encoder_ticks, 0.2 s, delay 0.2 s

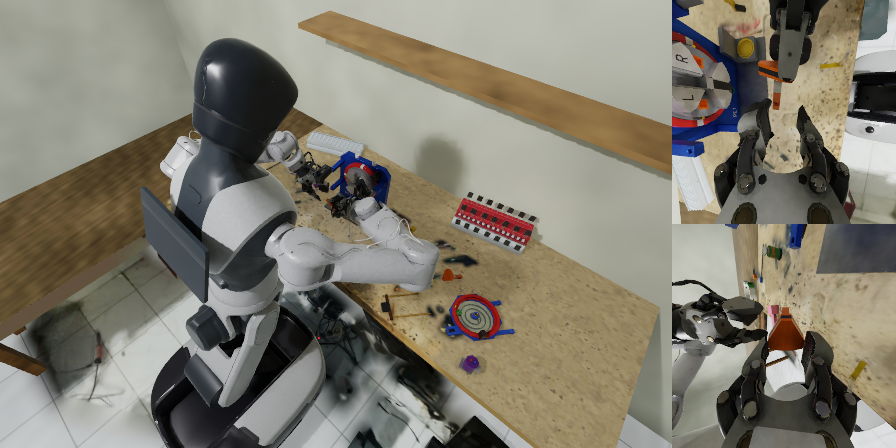R joints -2 -44 -19 -104 52 4 16, 390 17 194, 17 83 -53, 15 -55 -82, 48. L joints 48 -42 -45 -112 41 -40 -52, 388 83 205, 19 -61 -77, -98 -7 -18, 32. Camera -269 -590 1164, 47 43 -77, 67 -74 0
2022,1548,1831,866,2638,2097,2234,48,2596,1565,1538,774,2512,1593,1452,32

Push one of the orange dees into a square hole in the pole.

1916,1556,1846,801,2642,2075,1966,3,2724,1631,1477,861,2744,1572,1842,70
